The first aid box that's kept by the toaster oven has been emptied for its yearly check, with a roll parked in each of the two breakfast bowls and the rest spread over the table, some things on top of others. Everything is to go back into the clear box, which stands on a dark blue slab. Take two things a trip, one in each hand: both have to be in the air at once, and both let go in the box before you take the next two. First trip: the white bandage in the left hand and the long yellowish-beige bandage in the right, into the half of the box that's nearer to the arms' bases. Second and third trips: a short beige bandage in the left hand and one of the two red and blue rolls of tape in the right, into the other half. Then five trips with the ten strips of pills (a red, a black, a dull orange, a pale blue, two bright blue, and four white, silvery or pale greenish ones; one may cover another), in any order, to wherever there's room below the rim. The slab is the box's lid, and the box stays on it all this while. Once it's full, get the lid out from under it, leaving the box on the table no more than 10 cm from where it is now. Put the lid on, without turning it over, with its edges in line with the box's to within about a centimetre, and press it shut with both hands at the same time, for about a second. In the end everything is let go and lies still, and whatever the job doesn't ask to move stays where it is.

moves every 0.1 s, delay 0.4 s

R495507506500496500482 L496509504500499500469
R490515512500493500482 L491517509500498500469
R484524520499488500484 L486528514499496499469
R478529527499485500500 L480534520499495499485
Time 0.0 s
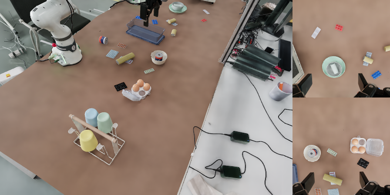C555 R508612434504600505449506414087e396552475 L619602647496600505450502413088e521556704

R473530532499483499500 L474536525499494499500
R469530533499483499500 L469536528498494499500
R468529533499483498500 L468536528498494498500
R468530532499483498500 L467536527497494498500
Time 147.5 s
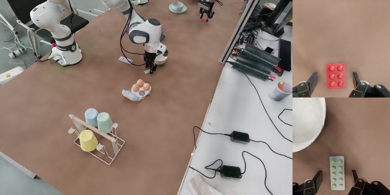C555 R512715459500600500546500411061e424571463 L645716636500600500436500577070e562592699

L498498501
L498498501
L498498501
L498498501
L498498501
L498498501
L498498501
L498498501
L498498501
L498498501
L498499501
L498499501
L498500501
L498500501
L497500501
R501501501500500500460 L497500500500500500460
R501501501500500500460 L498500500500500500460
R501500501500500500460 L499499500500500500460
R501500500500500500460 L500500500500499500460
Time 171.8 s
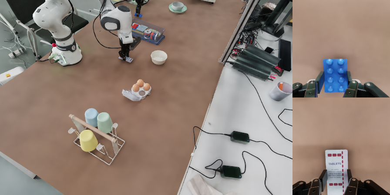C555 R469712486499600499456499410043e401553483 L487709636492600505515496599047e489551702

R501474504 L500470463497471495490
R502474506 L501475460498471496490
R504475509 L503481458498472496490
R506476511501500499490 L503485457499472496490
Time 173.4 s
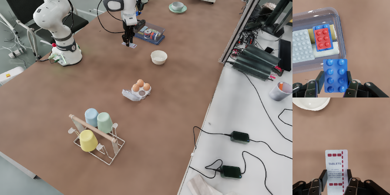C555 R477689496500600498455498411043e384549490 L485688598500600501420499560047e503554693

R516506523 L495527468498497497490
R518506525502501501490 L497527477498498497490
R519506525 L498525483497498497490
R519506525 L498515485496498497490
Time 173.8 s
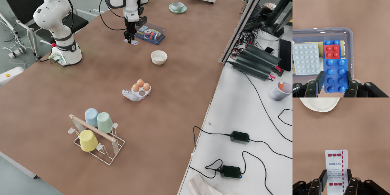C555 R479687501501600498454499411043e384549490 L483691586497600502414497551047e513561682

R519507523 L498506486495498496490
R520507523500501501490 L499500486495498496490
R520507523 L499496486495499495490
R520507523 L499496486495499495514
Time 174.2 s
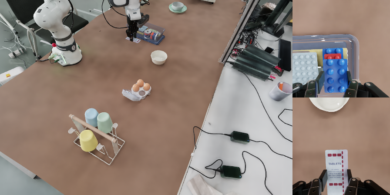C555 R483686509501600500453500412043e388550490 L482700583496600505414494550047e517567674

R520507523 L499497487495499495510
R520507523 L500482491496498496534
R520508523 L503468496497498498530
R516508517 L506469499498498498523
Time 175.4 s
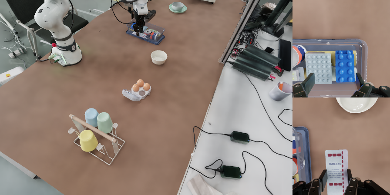C555 R493686523501600500451500413043e400553490 L488691578499600499413500549080e516564678

R515509516 L542494538e482481533
R518508521 L542495538
R521508525 L542495538
R522509528 L541496537
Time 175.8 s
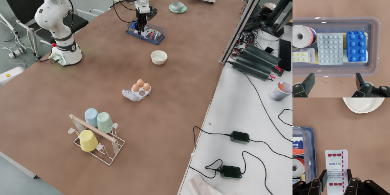C555 R496686528501600500451500413043e403555490 L502689586499600501413499549080e515559686

R526509533 L542496537
R529510537 L543496537
R531511539 L542496536
R533512541 L543496536500499498500
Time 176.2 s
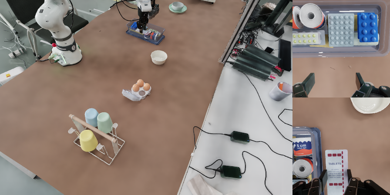C555 R499686533501600499451500413043e407556491 L513688593499600501413498549080e514557692

R534513541 L543496536
R534513539 L541496535
R535516539 L538496533
R535519538 L535497531
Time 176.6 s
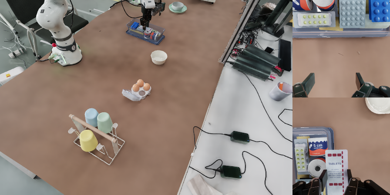C555 R506685544501600499451500413043e414561493 L527687600498600501413498549080e511554697

R534521536 L530497528
R527529526 L525498525
R521534517 L519498522
R515536508 L515498520
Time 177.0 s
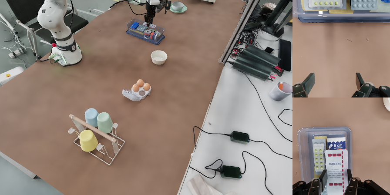C555 R513685554500600500451500413043e422566495 L538687606498600500412498548080e509553699

R512533504 L512498518
R511526503 L509498517
R511523504 L506498515
R511521504 L504498514
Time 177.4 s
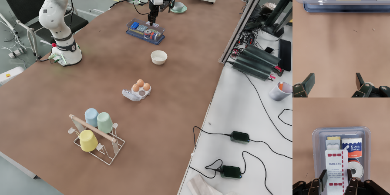C555 R518689562499600500451500413043e428573499 L545687610498600501412498548080e509553700

R511522505 L503498513
R510523505 L502499513
R510524505 L502499513
R510522504 L503498512
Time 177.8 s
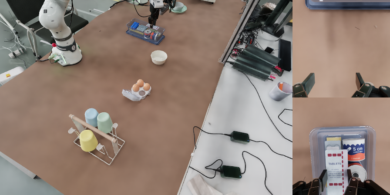C555 R519694563498600500451499413043e431576500 L547686611498600501412498548080e509553701

R510519503 L503497509
R510517503 L502497505
R509515502 L500498501
R509514502 L498500498
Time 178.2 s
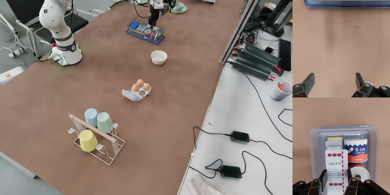C555 R519696563498600500451499413043e432577500 L547687612498600500412498548080e507552701

R507513502 L498501497
R505510502 L498502497
R503505501 L499502497
L499502497
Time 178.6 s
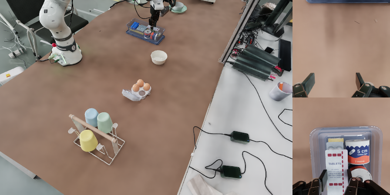C555 R520698564499600500451499413043e433578501 L548686615501600501412500548080e503551702

R500497499 L499502497
R499497499 L499502497
R498497499 L499502497
R497498499 L499502497
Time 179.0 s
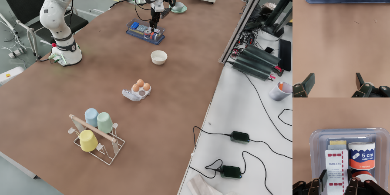C555 R522702564499600500451499413043e435581502 L548686615501600501412500548080e503551702

R497498499 L499502497
R497498499 L499501497
R497498499 L499501497
R497498498 L500500497
R497498498 L500499498
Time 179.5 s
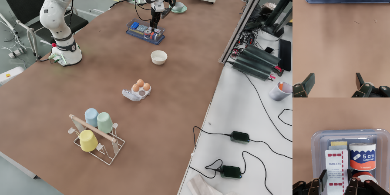C555 R523701564500600500451500413043e435581502 L548686615501600501412500548080e503551702

R497498498 L501498498
R497499498 L501498499
R497500498
R497500498
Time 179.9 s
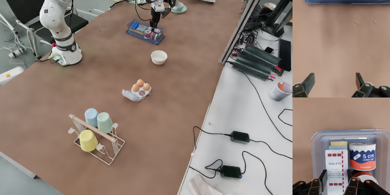C555 R523701565500600500451500413043e435581502 L547686615500600500412499548080e504552701

R497500498
R498500499
hold
hold
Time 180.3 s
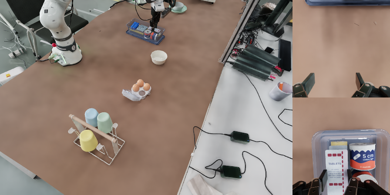C555 R522701564500600500451500413043e435581502 L548686614500600500412500548080e505552701

hold
hold
hold
hold
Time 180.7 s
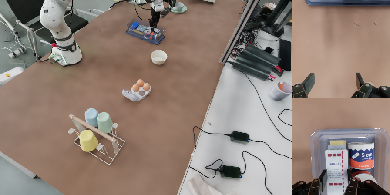C555 R522701564500600499451499413043e435580502 L548686614500600500412500548080e505552701

hold
R501500500501501500514
R501500500501501500509
R500490499501500500509
R499480499
R490474496503500499476
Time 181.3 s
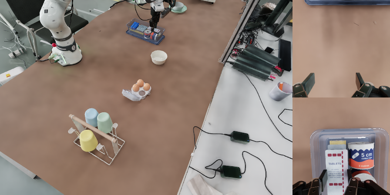C555 R522701564500600499451499413043e434580502 L547686614499600500412499548080e505552701

R481471494505500499476
R468479490507500498478
R462487487509499497493
R457495484510499497500
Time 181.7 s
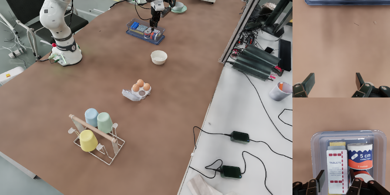C555 R523699563501600499450500413051e433579501 L547686614499600500412499548080e505552701

R455498483510498497500
R456498482510499496500
R458497483510499495500
R460498484509499495500
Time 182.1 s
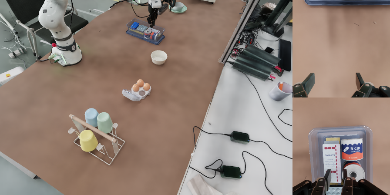C555 R516693561503600504450505414027e427571498 L547686614499600500412499548080e505552701

R462500484508499495500
R473499489506499496500
R485505495504499497500
R495510501503499498500
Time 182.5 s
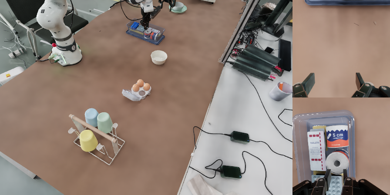C555 R503694555507599513450515415027e417562493 L547686614499600500412499548080e505552701

R501513506503499498500
R505511507503499499500
R507512508503499499500
R509513508
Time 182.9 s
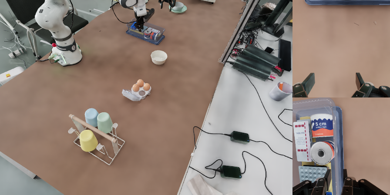C555 R495696551509598516451518415027e412559491 L548686614500600500412499548080e505552701

R510513508
R510513508
R510513509501498498500
R510513509501498498500
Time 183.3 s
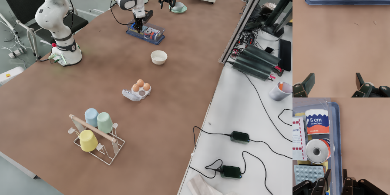C555 R494699551509598516450518415027e412559491 L548686614500600500412499548080e505552701

R510512509
R510509508
R511507508
R511505507
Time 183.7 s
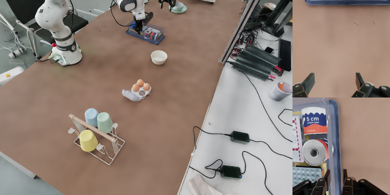C555 R494701551508598517451519415028e415560491 L548686614500600500412499548080e505552701

R511504507
R511504507
R511504507
R510504507
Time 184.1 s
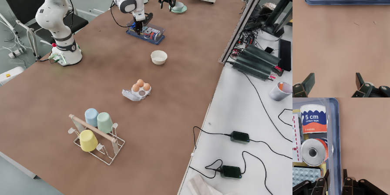C555 R494703551509598517451519415028e416561491 L548686614500600500412499548080e505552701

R508503507
R505501505
R503499503
R501498500
R500498499
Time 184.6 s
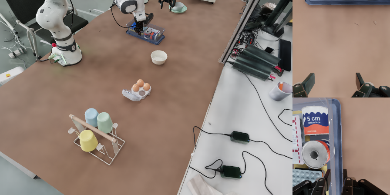C555 R495704552509598517452520415028e417562492 L548686614500600500412499548080e505552701

R498498498
R498498498
R498498498
R498499498
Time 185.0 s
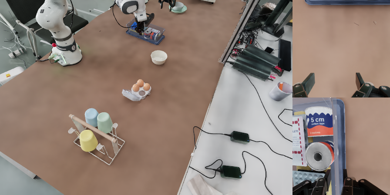C555 R497704554510598518452521415028e419563492 L548686614500600500412499548080e505552701

R498499498
R498498498
R498499498
R498499498
R498499498
R498499498
R498499498
R498499498
R498499498
R499499499
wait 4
R500500500500500500472
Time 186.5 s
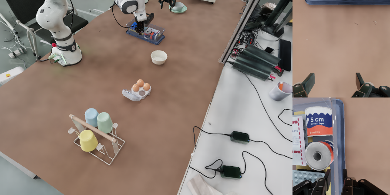C555 R496704553510598518452520415028e418563492 L548686614500600501412500548080e504552701

R500500500500500500472
R500500500500500500474
R500500500500500500489
R500500500500500500493
R500500500500500500493
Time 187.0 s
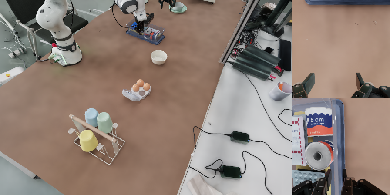C555 R496704553510598518452520415018e418563492 L548686614500600501412500548080e504552701

R500500500500500500493
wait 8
R500493500 L495501494499500500500
R499486500 L489502488498500501500
R493485488 L481503477497500501500
R487484477 L474504467495501502500
R482485467 L470505459494501503500
R478487461 L467507453493501505500
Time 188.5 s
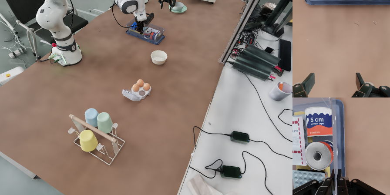C555 R496704553510598518452520415007e418562492 L547686614500600501412500548080e504552701

R477488460 L467508450493501507500
R478489461502500497493 L467510449492501508500
R479489462502500497493 L467511448492500509500
R480489462502500496493 L467512449492500509500
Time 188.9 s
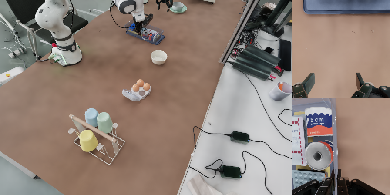C555 R492703546508598516451518415006e414560490 L541685608502600499412503548080e504552700

R481489461501500496493 L468512450493500509500
R481489460501500496493 L468512450493500509500
R482489461500499496493 L468512450493500509500
R483489461500499496493 L468512450493501508500
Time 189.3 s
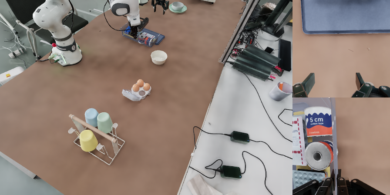C555 R484703533507598517451518415006e406556488 L531686597501600494413504549080e510554698

R486489466500499496493 L468512451494501508500
R489489471500499496493 L468512451494500508500
R496488483500499497493 L468513451494500508500
R501488493501499497493 L469514451494500507500
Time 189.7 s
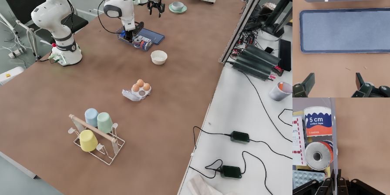C555 R475703519507598518450519415006e396552489 L521687585497599488413503549080e516557692

R506488501502499497493 L469514451495500507500
R508489504502499497493 L468515451495500507500
R509490505502499497493 L468515451497500506500
R508490505502499498493 L469516451498500505500
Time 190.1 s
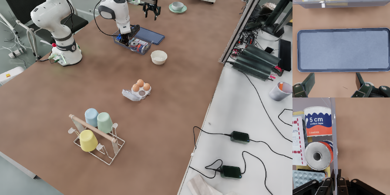C555 R470703511508598516451518415006e391551491 L513687575494598484413503550080e520561686

R508491505 L470519452499499504500
R507492506 L471523454500499504500
R506494505 L475533459501499504500
R504497504 L479542464501500504500
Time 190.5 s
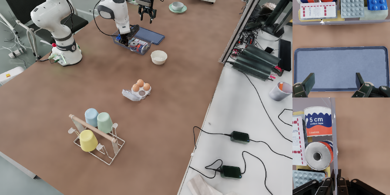C555 R470702510509598517451519415006e390550491 L503688564491598480413503550080e521565679

R502500502 L486553472501500504500
L492557479501499503500
R500502500 L496550484501499503500
R500502500 L497545487500499503500
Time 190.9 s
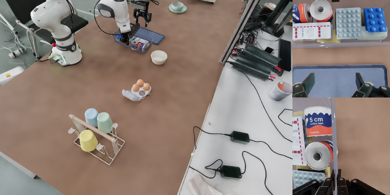C555 R472700511510598518452520415006e388550492 L495690553491597478413503550080e520571670

R500502500 L497539489499500503500
R500502500 L497535490499499503500
R500502500 L497531492499499503500
R500502500 L497529493
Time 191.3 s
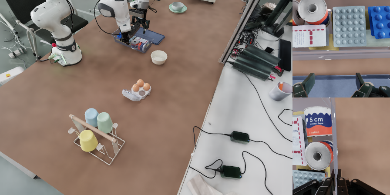C555 R472699512510598518452520415006e388550492 L492701549491598480413502550080e520579663

R500502500 L497527493
R500502500 L497527493
R500502500 L497526494
R500502500 L497527494
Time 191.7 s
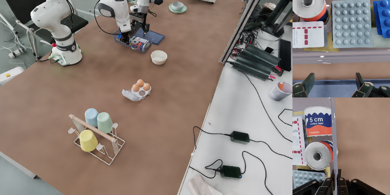C555 R472699512510598518452520415006e388550492 L492707548490597480413501550080e521583660

L497527494
L497526494
L497523494
L497520495
